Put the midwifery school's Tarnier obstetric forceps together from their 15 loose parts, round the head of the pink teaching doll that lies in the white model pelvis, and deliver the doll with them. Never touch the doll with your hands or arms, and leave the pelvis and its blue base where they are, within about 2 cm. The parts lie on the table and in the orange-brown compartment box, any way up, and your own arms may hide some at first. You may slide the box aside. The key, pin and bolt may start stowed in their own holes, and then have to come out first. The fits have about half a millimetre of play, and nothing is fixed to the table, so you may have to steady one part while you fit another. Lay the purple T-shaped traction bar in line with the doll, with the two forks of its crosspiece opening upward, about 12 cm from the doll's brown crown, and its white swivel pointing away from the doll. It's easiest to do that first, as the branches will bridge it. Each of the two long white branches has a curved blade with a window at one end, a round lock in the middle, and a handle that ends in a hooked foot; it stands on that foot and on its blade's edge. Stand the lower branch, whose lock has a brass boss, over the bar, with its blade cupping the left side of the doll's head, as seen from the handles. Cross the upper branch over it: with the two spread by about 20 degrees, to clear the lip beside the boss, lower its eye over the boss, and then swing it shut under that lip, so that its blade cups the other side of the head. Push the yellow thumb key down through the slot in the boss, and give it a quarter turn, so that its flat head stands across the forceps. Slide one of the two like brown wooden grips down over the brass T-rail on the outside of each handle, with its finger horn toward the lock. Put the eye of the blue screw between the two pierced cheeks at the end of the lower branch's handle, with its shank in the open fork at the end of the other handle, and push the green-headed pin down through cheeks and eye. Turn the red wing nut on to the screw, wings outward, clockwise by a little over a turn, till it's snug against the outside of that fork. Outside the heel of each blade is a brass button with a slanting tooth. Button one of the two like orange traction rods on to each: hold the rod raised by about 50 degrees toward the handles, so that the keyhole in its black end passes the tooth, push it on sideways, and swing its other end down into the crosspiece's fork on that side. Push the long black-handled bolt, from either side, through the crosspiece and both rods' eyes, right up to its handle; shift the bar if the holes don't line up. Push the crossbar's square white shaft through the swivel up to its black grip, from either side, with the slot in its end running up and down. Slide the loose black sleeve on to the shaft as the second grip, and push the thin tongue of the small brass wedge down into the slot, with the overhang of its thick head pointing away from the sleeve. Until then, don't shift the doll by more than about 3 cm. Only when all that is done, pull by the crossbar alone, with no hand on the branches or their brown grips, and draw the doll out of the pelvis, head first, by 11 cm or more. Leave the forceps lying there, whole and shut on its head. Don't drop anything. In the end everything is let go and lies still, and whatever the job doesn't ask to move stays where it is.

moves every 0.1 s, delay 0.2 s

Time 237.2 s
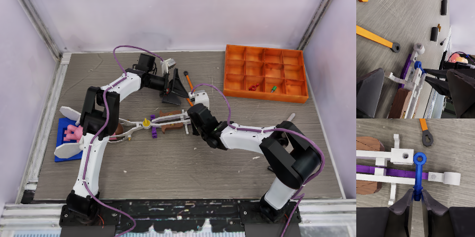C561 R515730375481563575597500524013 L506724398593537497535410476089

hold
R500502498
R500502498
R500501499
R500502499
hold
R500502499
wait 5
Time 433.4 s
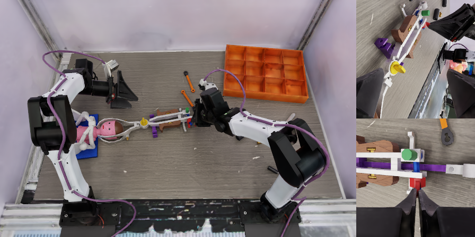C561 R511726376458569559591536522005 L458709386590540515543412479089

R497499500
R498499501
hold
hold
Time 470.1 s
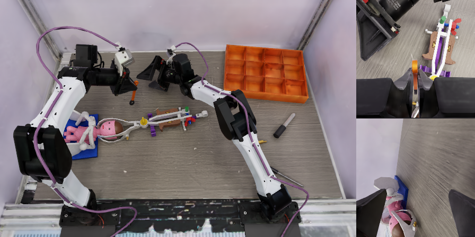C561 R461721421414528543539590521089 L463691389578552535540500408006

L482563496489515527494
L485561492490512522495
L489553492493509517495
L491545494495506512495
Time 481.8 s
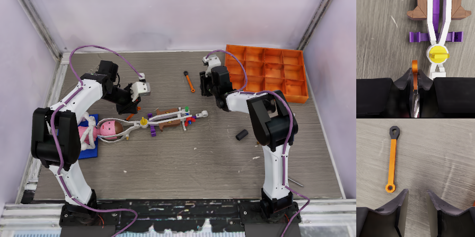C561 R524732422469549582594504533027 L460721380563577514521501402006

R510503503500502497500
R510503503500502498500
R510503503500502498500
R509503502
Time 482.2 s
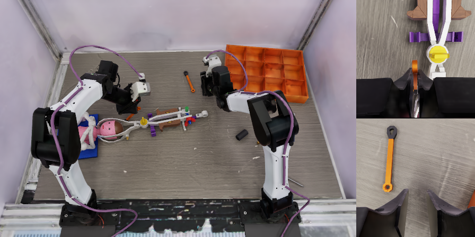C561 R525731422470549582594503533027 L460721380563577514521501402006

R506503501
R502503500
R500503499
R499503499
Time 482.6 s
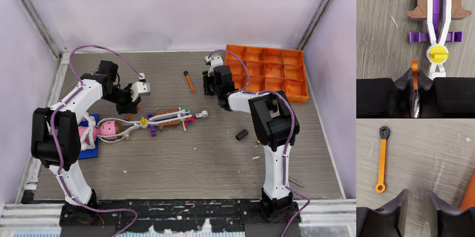C561 R528731423472549583595501531027 L460721380563577514521501402006

R499503499
R499502500
R499502500
R499502500
R499502500
R499502500
R499502500
R499502500
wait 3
R499502500
R499502500
hold
hold
L502502500499500502495
L504503500499500505495
L505504501498500507495
L505505502498500508495
L505505504497499508495
L503506505497499509495
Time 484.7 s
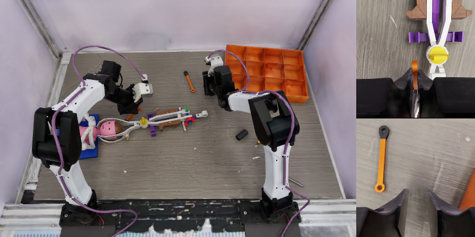C561 R528732423473549583595501531027 L462722380559580514520502402006

L502508506496498510495
L501510506496498510495
L501510506496498510495
L501510506497498510495
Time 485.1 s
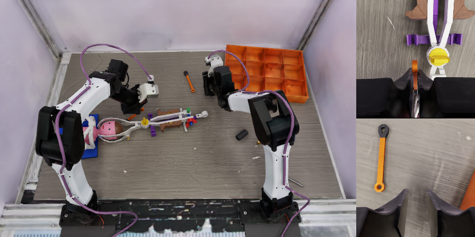C561 R528732423473549583595501531027 L463723380553584512519502402006

L499509506497499508495
L498507506498499506495
L498506505498499504495
L497506505499499503495
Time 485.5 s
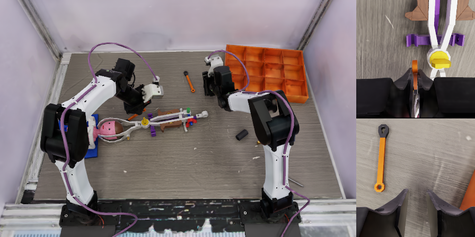C561 R528732423473549583595501531027 L464724380547588510519501402006

L497506505499499503495
L497505505499499502495
L497505505
L497504504
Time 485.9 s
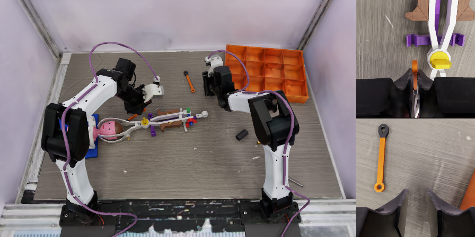C561 R528732423473549583595501531027 L464724380547588510519501402006

L497502504
L498501503
L497501503
L497501502
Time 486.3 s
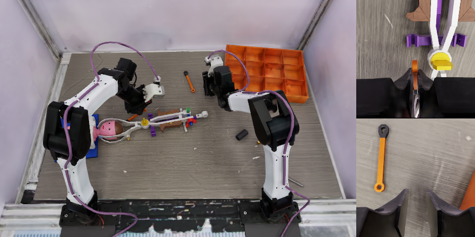C561 R528732423473549583595501531027 L464725381546588509520499402006

L497501502
L498501502
hold
L500504502500500506508
L502507502499500510500
L502509503498499513500
L503511502497499514500
L503510503498499514500
L503511503498499514500
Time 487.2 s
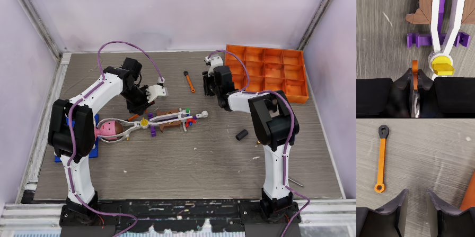C561 R528732423473549583595501531027 L465727381536593506520499402006

L502510502498499514500
L501510502498499513500
L500508502499499510500
L500508502499499510500
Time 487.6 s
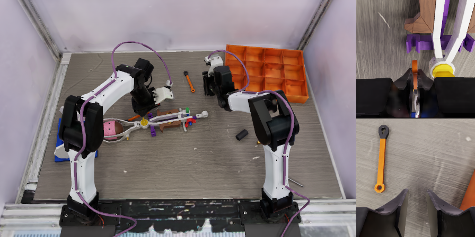C561 R528732423473549583595501531027 L466730381524597503520499402006

L500508502499499510500
L501508502499499509500
L500506501500499507500
L499503501500499504500
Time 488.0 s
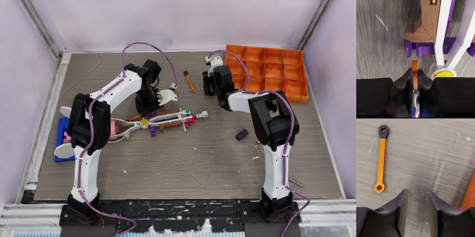C561 R528732423473549583595501531027 L466732382514599501520498402006

L499501502
L500501502
L500501502
hold
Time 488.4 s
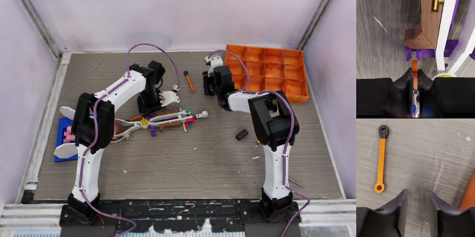C561 R528732423473549583595501531027 L467734382509600501520499402006

hold
L501502500500500502500
L501504500498499504500
L501505501498499506500
L501506500497499508500
L501506500497499508500
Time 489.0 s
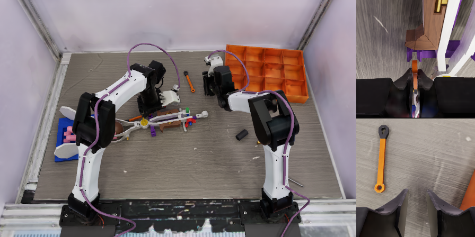C561 R528732423473549583595501531027 L467734382506600500522498402006

L501507499498499508500
L501507499498500508500
L501506499498500508500
L501504499498500506500
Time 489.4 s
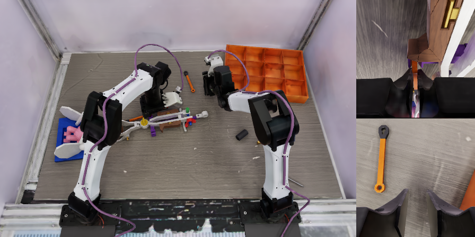C561 R528732423473549583595501531027 L467736382498600498523498403006

L500503499499500503500
hold
hold
hold
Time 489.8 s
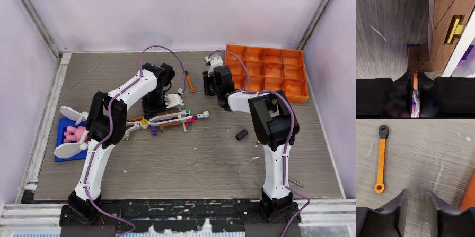C561 R528732423473549583595501531027 L467737382493600496523498403006

L501501500500500500514
hold
hold
L502501499500500499491
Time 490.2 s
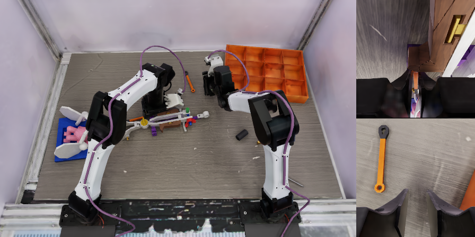C561 R528732423473549583595501531027 L466737382492600496523498403019

L502501499500500499490
L502501498499500499493
L501501498
L501500498
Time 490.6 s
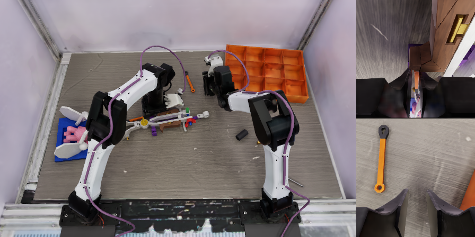C561 R528732423473549583595501531027 L466737383492600497523499403010

L501501498
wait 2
L501498499
L501496499
L501487499500501499500
L501479499501502497500
R492500497 L497465496502505491500
R483501494 L494452493504509485500
R471501490 L491447490507511483500
R459501485 L490447492509511481500
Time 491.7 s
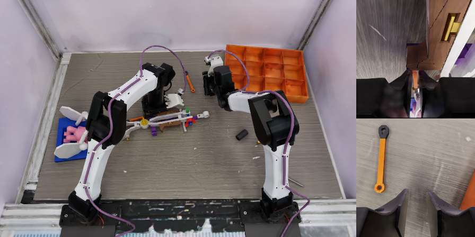C561 R528732423473549583595501531027 L467736381494600496521497402010

R453502482 L490457495510510482500
R467503487 L495474500507508487500
R486505493498503500500 L494478495508510486500
R501505499498504500500 L494474492510512484500
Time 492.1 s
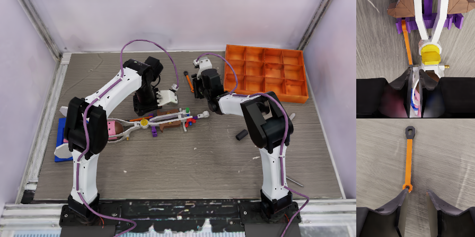C561 R513731418469548582594500535027 L463721376510599502511501401010

R506504501498504499500 L490468485513514481500
R506504500499504499500 L490458487517515479500
R505504500499503500500 L494460488520517478500
R505504500 L496467486520518480500
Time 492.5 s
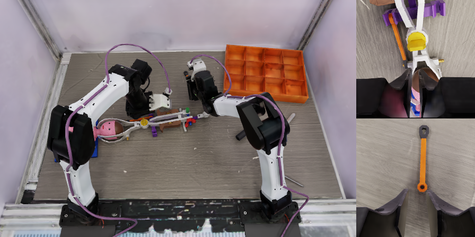C561 R512731418470548582594500534027 L460716370523597506501506400010

R503504499 L498475484520518482500
R503504499 L499477484521518483500
R502503499 L501479484522517483500
R502503499 L501479485523517484500
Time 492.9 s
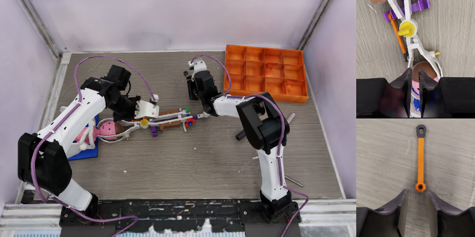C561 R512731418472549583595501532027 L457709364538591515490521403010

R502502499 L503481485524517485500
R501502499 L503483485524517486500
R501502499 L505487492519513489500
R500502498 L505488494518512490500
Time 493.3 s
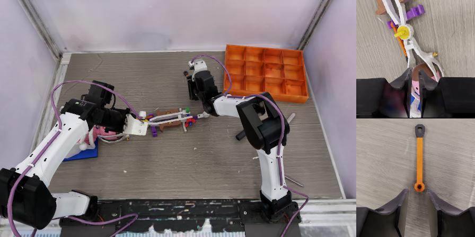C561 R513732418472549583595501531027 L455706355553581526479542412010

R500502498 L506490496517511491500
R500501499 L504493493517510492500
L504491496514508493500
L505490499514507493500
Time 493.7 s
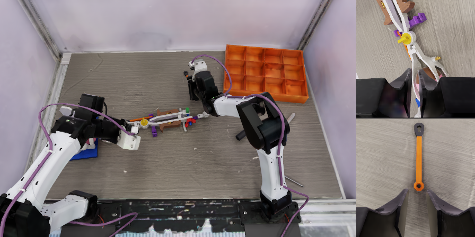C561 R513732418472549582595501531027 L455706351560574531474555421010

L504492500512507494500
L503496497512507494500
L503494496512507495500
L503493496513507494500
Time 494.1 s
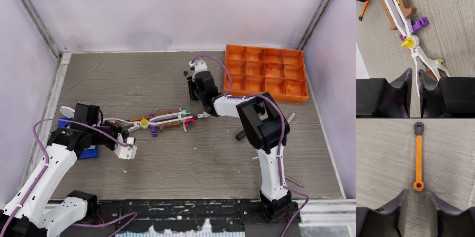C561 R513732418472549582595501531027 L456705349565569534471563428010

L503493498511505495500
L503494501508503496500
L503493504505502496500
L503494505504502497500
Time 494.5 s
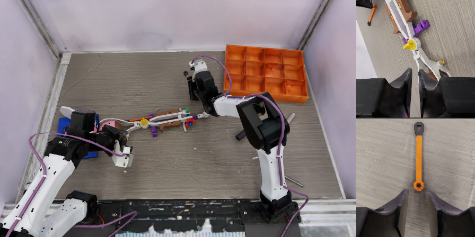C561 R513732418472549582595501531027 L456705347567565536470568434010

L503495504503502497500
L502495504503502497500
L502495503503501497500
L501497502
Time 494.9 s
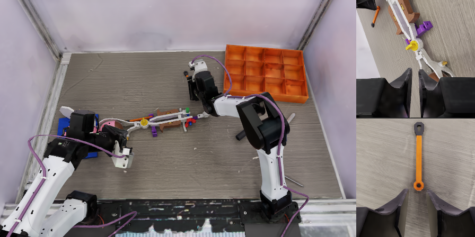C561 R513732418472549582595501531027 L456704347569563536470570436010

hold
hold
hold
hold
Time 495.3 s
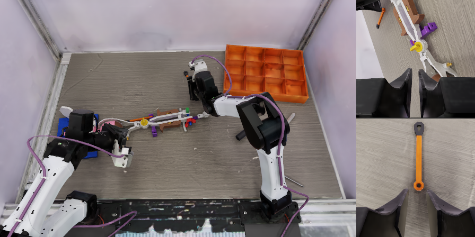C561 R513732418472549582595501531027 L457703348570560537471572438010

hold
R498503507500501499500
R497507513
R496508516
R496507516
R497503514
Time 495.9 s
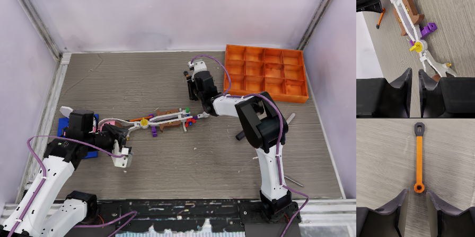C561 R512735420473550582595501531027 L457703348570561537471572437010

R497500513
R497501512
R498502508
R498503508
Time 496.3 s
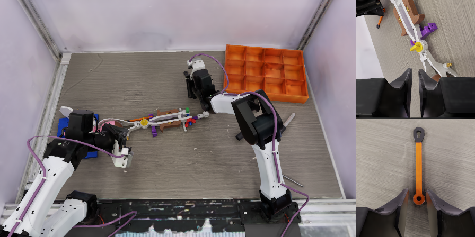C561 R511736423473549583595501531027 L457703348570560537471572438010

R498504508
R497502509
R498502506
R499501503
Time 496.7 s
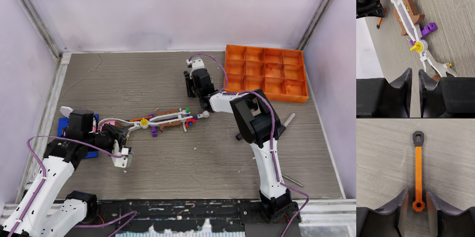C561 R511737426473549583595501530027 L457703348570560537471572438010

hold
hold
hold
hold
R500500501500500499473
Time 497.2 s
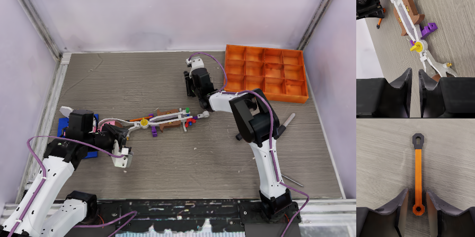C561 R510737426473549583595501530027 L457703348570560537471572438010

R500500501500500499473
R500500500500500500484
R500500500500500500492
R500500500500500500492
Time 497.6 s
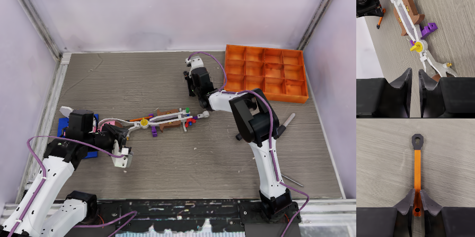C561 R510737427473549583595500530008 L457703348570560537471572438010

R500500500500500500492
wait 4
R500498500 L499501501500500501520
R500495500 L499500502500500501520
R494488495500498501492 L499500502500500501514
R488482491499497503492 L499500502
